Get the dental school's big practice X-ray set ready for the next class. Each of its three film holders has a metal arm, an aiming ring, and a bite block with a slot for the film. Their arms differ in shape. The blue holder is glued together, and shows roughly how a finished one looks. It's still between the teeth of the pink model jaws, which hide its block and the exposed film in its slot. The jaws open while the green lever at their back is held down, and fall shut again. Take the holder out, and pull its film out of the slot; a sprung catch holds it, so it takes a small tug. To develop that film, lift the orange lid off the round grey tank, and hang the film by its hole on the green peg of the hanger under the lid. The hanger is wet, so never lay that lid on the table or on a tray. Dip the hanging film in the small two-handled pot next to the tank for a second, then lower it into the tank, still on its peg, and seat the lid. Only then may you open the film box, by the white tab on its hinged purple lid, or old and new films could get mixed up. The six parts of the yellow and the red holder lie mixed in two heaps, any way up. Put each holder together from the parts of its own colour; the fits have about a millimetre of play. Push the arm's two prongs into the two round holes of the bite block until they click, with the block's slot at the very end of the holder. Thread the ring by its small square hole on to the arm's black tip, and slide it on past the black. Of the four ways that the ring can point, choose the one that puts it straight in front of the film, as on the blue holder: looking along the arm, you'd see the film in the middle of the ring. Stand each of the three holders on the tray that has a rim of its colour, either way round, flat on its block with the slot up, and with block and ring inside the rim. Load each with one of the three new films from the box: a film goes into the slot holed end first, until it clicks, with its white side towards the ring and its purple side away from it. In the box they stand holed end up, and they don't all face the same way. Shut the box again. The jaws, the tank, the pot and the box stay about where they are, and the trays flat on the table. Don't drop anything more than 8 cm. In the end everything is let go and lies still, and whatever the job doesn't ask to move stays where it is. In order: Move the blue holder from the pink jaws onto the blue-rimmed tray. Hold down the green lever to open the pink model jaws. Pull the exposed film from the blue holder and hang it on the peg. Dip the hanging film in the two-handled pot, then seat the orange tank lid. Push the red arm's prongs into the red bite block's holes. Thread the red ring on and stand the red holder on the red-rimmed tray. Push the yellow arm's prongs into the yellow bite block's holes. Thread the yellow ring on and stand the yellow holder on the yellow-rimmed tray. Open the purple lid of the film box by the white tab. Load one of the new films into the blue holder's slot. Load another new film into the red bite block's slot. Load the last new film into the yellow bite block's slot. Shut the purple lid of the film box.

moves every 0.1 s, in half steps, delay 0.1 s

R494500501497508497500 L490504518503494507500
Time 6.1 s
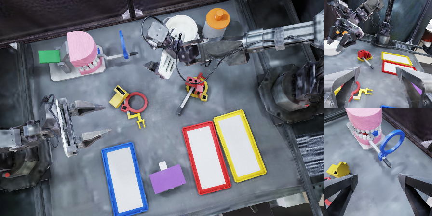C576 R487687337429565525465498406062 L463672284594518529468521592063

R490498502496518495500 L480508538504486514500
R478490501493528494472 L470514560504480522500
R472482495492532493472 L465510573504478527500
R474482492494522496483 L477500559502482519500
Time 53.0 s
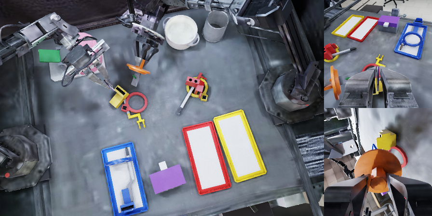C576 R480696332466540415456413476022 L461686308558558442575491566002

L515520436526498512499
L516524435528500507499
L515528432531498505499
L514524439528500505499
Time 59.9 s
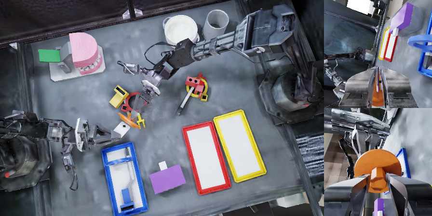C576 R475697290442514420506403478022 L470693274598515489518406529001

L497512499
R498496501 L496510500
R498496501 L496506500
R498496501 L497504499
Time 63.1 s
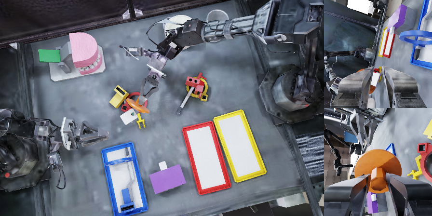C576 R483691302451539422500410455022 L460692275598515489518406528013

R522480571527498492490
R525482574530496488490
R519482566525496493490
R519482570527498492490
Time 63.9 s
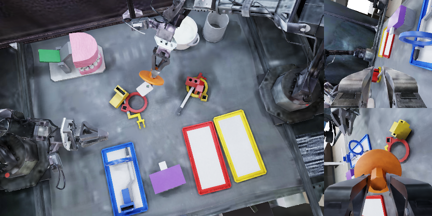C576 R492685323463567436494430429022 L460693274598515489518406528013

R520484568524500491490
R521484574526500490490
R523486580530498488490
R521488570525500488490
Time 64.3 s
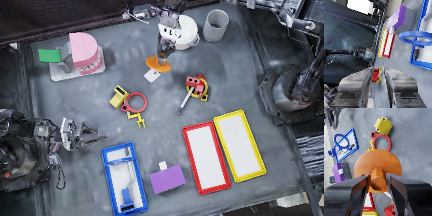C576 R497682334470580447492443418022 L460693274598515489518406529013

R523488573525500488490
R525488579529500487490
R521490570526502490490
R521492574526502490490
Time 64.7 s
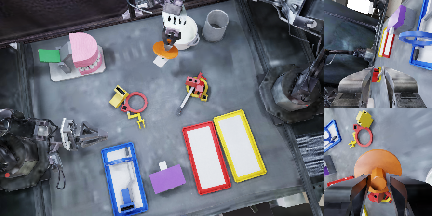C576 R502680344478589460490457410022 L460693274598515489518406529013

R523492580529502487490
R520494568524502489490
R523500573527504487490
R524502575529502487490
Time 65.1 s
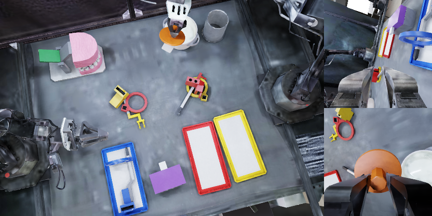C576 R507679354486595474489472405022 L460693274598515489518406529013

R519502566525504488490
R518506562522504490490
R515510557520504491490
R513512551518504492490
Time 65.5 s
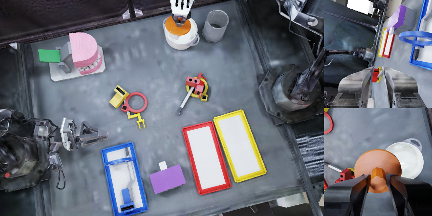C576 R511679363492599488488487402022 L460693275598515489518406529013

R510512546516504492490
R505510535511504495490
R501514530509504496490
R500518529507504497490
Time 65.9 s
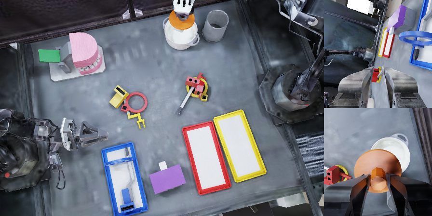C576 R513679367496600495488494401022 L460693275598515489518406529013

R500520529507504497490
R502524528507506497490
R502528528506506495490
R503530525505504496490
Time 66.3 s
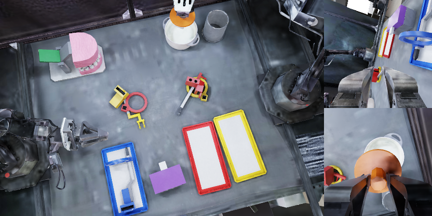C576 R513679370497600499488499401022 L460693275598515489518406529013

R504528518502504495490
R503524516500504496490
R501524513500504496490
R501522513
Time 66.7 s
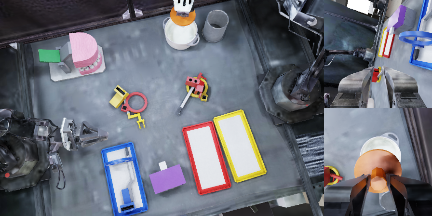C576 R514680371498600501488501401022 L460693275598515489518406529013

R501522511
R501522511
R500516509
R501510506
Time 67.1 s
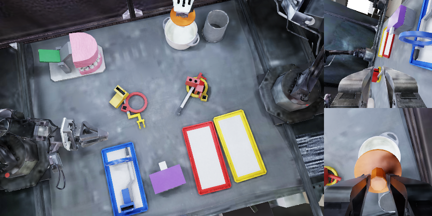C576 R514682372499600501487501401022 L460693275598515489518406529013

R499504503
hold
hold
hold
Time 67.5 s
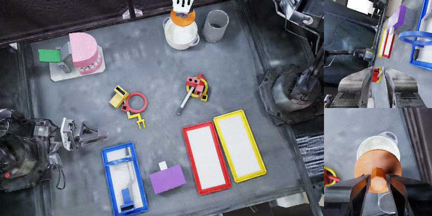C576 R514683372499600501487501401022 L460693275598515489518406529013

hold
R500518500
R500536500
R500552500
R501556497
R501552497502500499490
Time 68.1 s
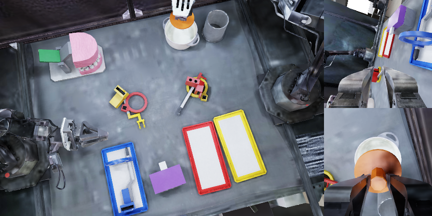C576 R514690372499600501486501401022 L460693275598515489518406529013

R503548497
R503540497
R503538497
R503524497
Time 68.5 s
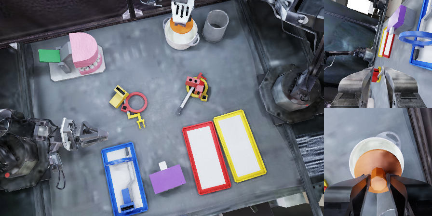C576 R514696373499600502486502401022 L460693275598515489518406529013

R500512496
R500504496
R500504496
R500502496
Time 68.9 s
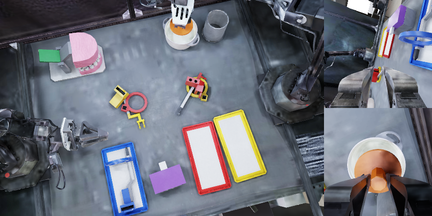C576 R514698372499600502486502401022 L460693275598515489518406529013

R500502496
R500502496
R500502496
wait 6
R501482502
R503462501
R499442503
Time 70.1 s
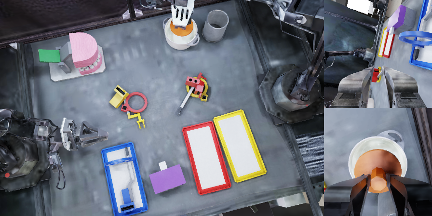C576 R515698371501600501486501401022 L460693275598515489518406529013

R495424503
R494414505504498505490
R494410505505500506490
R514414507503500507490
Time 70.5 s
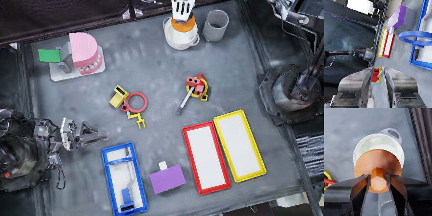C576 R515688372502600500486501401022 L460693275598515489518406529013

R535414510503500507490
R558420515503500505490
R574428521
R584442521
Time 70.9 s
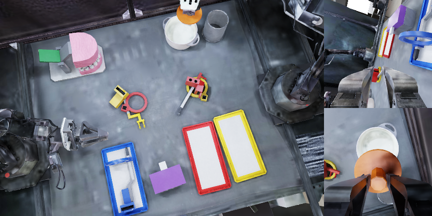C576 R522677373500600501487501401022 L460693275598515489518406529013

R583454517
R562468511
R555480510
R550488508
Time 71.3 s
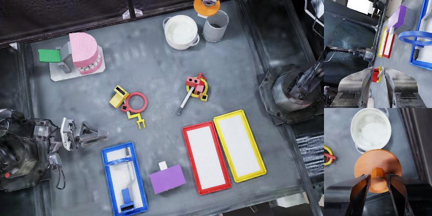C576 R533672375500600501487501401022 L460693275598515489518406529013

R551492510
R544492510
R529494506
R522500505
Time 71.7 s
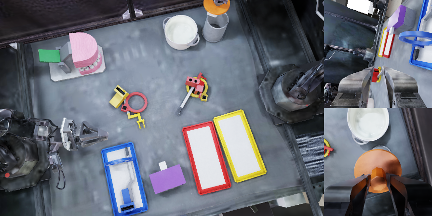C576 R540672376500600501486501401022 L460693275598515489518406529013

R518504505
R518506505
R516506506499502503490
R516506506
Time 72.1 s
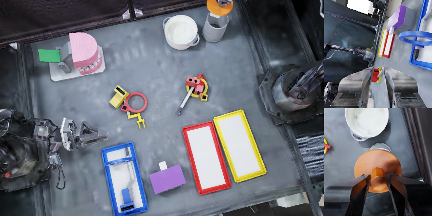C576 R542674376500600501486501401022 L460693275598515489518406529013

R516506506
R513504505
R510498502
R508496503
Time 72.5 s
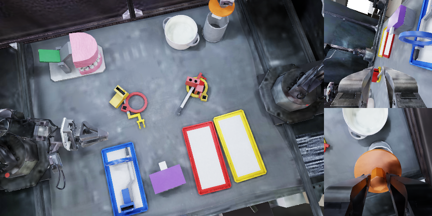C576 R544676376500600500486500401022 L460693275598515489518406529013

R506494504
R504494505
R504494505
R503494503
R503494503
R501496502
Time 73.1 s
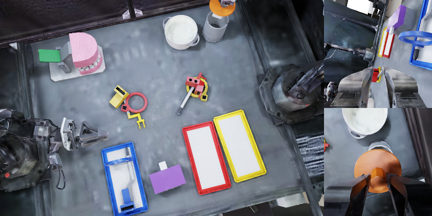C576 R545675376499600501486500401022 L460693275598515489518406529013

hold
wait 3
R501518502
R501538502502498499490
R502554504
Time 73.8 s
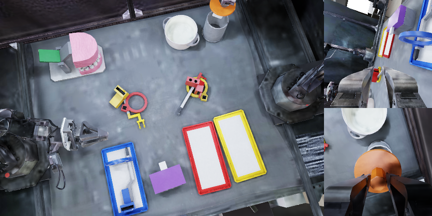C576 R545677377499600501486501401022 L460693275598515489518406529013

R502562504
R501564502502500499490
R502560504
R503544501
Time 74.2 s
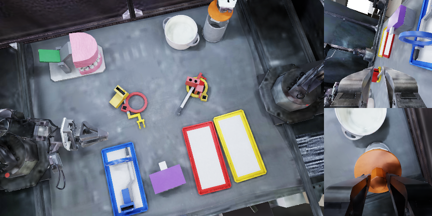C576 R545685377497600503486503401022 L460693275598515489518406529013

R503538501
R503536501
R503536501
R502530499
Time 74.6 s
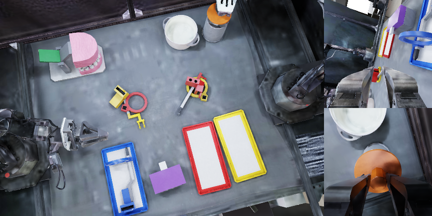C576 R545689377497600504486503401022 L460693275598515489518406529013

R502528499
R502530499
R502524499
R502526499
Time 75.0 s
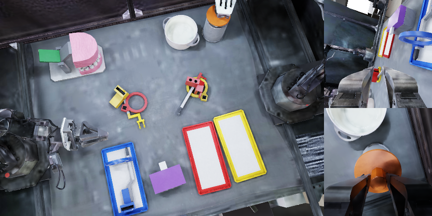C576 R545692378497600504486503401022 L460693275598515489518406529013

R504528498
R504524498
R502518499
R502514499
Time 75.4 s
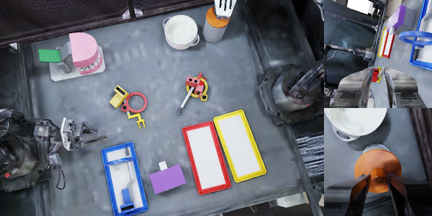C576 R545693378497600504486503401022 L460693275598515489518406529013

R502514499
R502514499
R502514499
R502510499
R502506499501498497519
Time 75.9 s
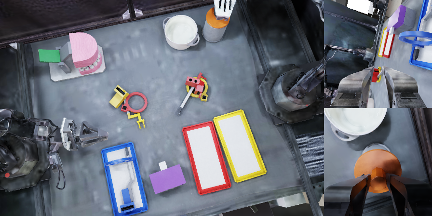C576 R545695378498600503486503401022 L460693275598515489518406529013

R500502500502498499519
R499502498500498500516
hold
hold
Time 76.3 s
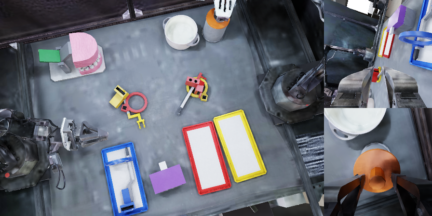C576 R545695378499600503487503401039 L460693275598515489518406529013

hold
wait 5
R502478499
R501454497
R493426490501502497500
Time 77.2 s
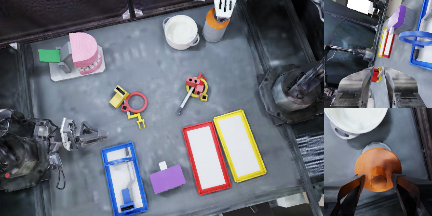C576 R546694377500600501487501401039 L460693275598515489518406529013

R484408485503502497500
R469432461503504492495
R456462443501504488495
R451482432500504485500
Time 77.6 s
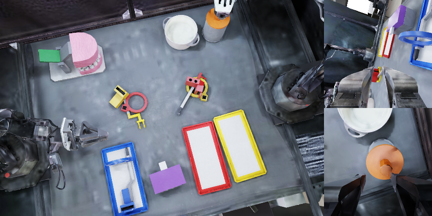C576 R543684371506600501484502401035 L460693275598515489518406529013

R449498433499504483500
R450508435498504481500
R450512435499504483500
R466506459499502489500
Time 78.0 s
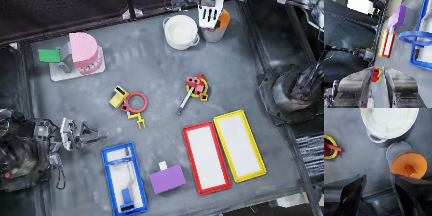C576 R535686359518598498481501402035 L460693275598515489518406529013

R466508459499502489500
R462514456499506487500
R453518440500504485500
R464510455500502491500
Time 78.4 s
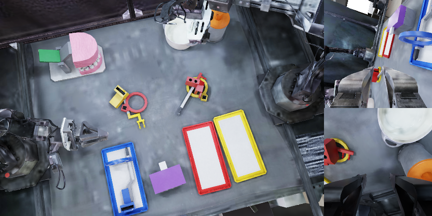C576 R529689351526596496479501402035 L460693275598515489518406529013

R466510454500502491500
R462514451499506489500
R459520444498504486500
R456524434498502486500
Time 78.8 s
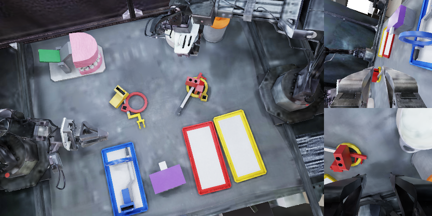C576 R523694342534594494476502403035 L460693275598515489518406529013

R460526437498504486500
R465522448499504489500
R474520457498504492500
R480518465498504492500
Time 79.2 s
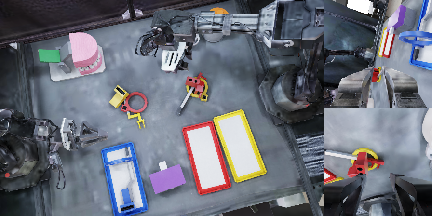C576 R518699332542590491475502403035 L460693275598515489518406529013

R484516470499504494500
R486514474
R488504484
R492504488501500502500
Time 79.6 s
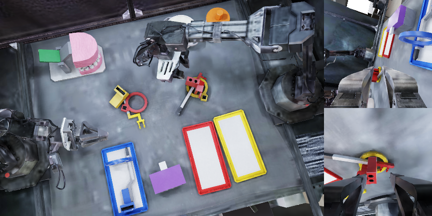C576 R517703328546588489473502404035 L460693275598515489518406529013

R495504494
R497508493502500499500
R500508491
R503510492
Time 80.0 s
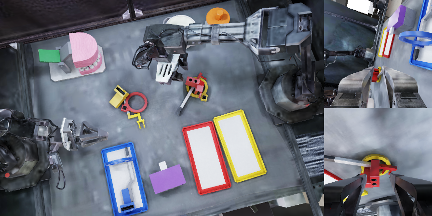C576 R516705327546588489473502404035 L460693275598515489518406529013

R503510492
R504506494
R502500495
R501496497
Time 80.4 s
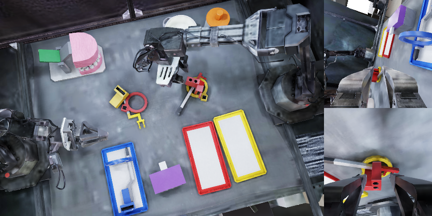C576 R517707326546588490474503404035 L460693275598515489518406529013

R499494498
R501496497
R501496497
R499494498
R498494501
R500494500
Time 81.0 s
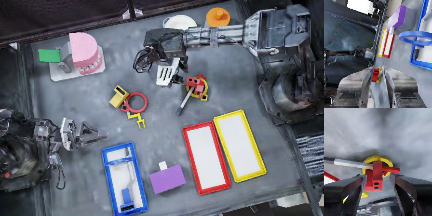C576 R517707326546588490473503404035 L460693275598515489518406529013

R500496500
R498496501
R498496501
R498496501
R506510499
R512522497
R518532496
R518532496500502500500
R515528495
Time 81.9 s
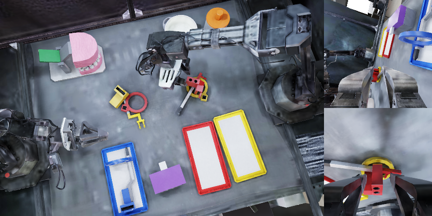C576 R519711325546588490473503404035 L460693275598515489518406529013

R514522496
R511518495
R509518496
R505512496
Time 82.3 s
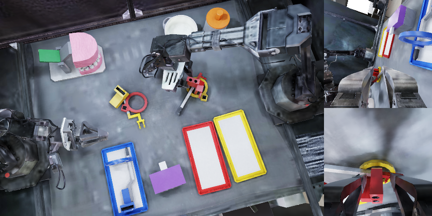C576 R521715325546588490473503404035 L460693275598515489518406529013

R504506498
hold
hold
hold
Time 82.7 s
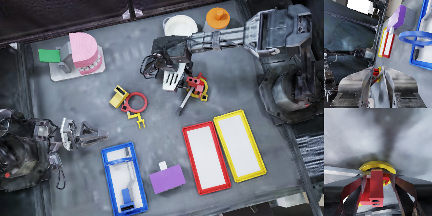C576 R522716325546588490473503404035 L460693275598515489518406529013

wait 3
R499500498502500499465
R499500498502500499465
R499500498502500499479
R498500501500500500484
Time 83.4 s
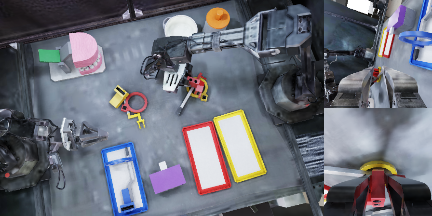C576 R522716324547588490472504404017 L460693275598515489518406529013

R499500503500500500484
R499500503500500500484
R499486503
R499474503
R496456502
R495444503
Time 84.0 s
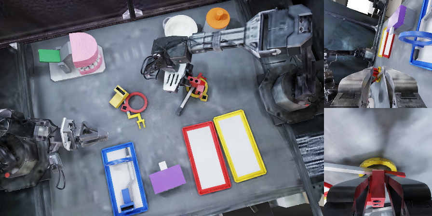C576 R522713324548587490473504404017 L460693275598515489518406529013

R495434503
R496432502
R496454502
R495476503
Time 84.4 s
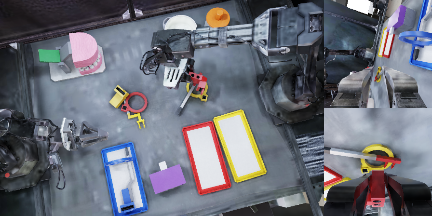C576 R522703324547587490473504404017 L460693275598515489518406529013

R495490503
R495494503
R494494501
R495494503
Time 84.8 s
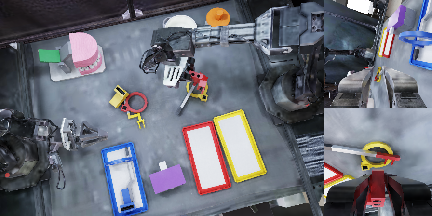C576 R522703324547588490473504404017 L460693275598515489518406529013

R496496502
R498496501
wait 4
R498486496499506498490
R498472492497514495490
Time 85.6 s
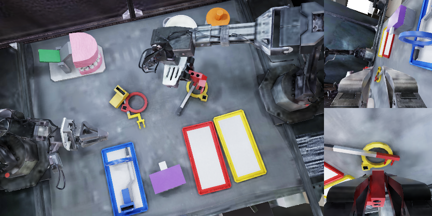C576 R522701324547588490472504404017 L460693275598515489518406529013

R496466486494526492490
R495466485492536488490
R494474483491542486490
R493484481489544485490
